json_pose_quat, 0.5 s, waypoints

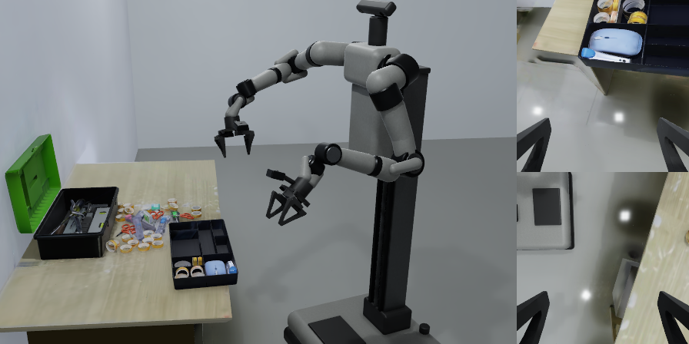R 438 -247 176, 0 35 -94, 100 -1 0, 89. L 512 271 148, 74 11 -67, -2 -98 -18, 89. Base. Camera 1134 1642 836, -36 -87 -34, -92 38 0
{"right": {"position": [0.438, -0.247, 0.176], "rotation": [0.126, -0.699, -0.692, -0.126], "gripper": 0.089}, "left": {"position": [0.512, 0.271, 0.148], "rotation": [0.078, -0.912, 0.044, -0.401], "gripper": 0.089}, "base": [0.000, 0.000, 0.000]}

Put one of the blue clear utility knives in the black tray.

{"right": {"rotation": [0.126, -0.699, -0.692, -0.127]}, "left": {"rotation": [0.078, -0.911, 0.043, -0.402]}, "base": [0.025, 0.004, 0.000]}
